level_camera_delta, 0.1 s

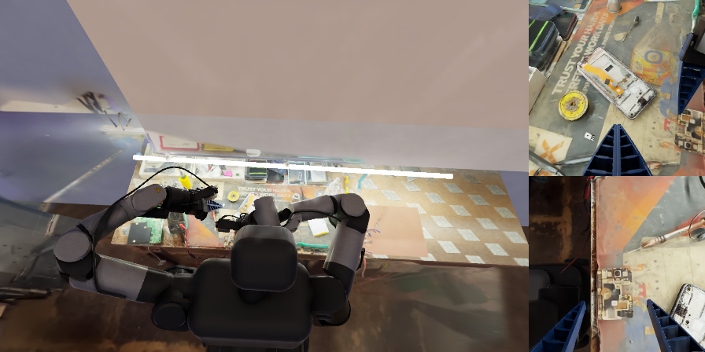R -117 1065 315, -47 88 4, 6 -1 100, 63. L -178 1018 423, 72 67 17, 22 0 -97, 0. Camera 1116, 0 88 48, 100 0 0

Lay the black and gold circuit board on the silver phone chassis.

R500518499499499499501
